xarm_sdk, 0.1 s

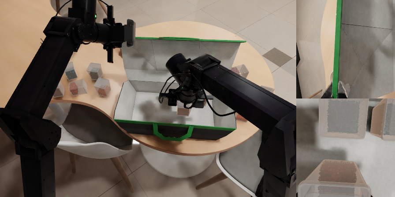R 396 -100 98, 23 -3 -97, -9 -100 1, 48. L 563 103 267, 58 -55 -59, -68 6 -73, 5. Camera 0 -1 704, 57 4 -82, 2 -100 -4
right.set_servo_cartesian([395.6, -100.1, 98.0, 179.6, -13.5, -5.2])
right.set_gripper_position(460)
left.set_servo_cartesian([563.2, 102.9, 266.7, -129.2, -20.1, -117.9])
left.set_gripper_position(48)

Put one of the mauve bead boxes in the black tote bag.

right.set_servo_cartesian([398.3, -100.8, 91.3, 179.7, -13.6, -5.3])
right.set_gripper_position(342)
left.set_servo_cartesian([563.3, 102.7, 267.0, -129.2, -20.1, -117.9])
left.set_gripper_position(0)
